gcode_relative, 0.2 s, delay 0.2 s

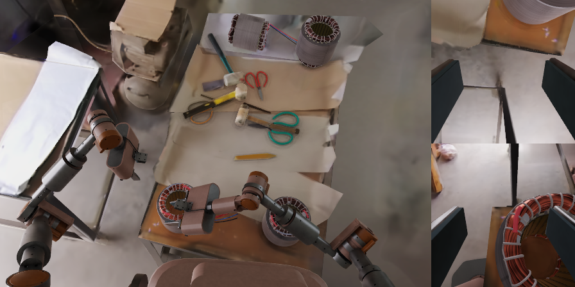R 309 181 200, 3 75 -66, 99 -11 -8, 57. L 443 309 210, -4 -19 -98, -100 0 5, 56. Camera -12 50 1329, 45 1 -89, 7 -100 2

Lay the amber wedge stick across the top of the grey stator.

T1 G91 G1 X20.1 Y-16.8 Z6.5 A-1.4 B0.1 C0.1 S46.5
T2 G91 G1 X0.0 Y0.0 Z0.0 A0.0 B0.0 C0.0 S56.0
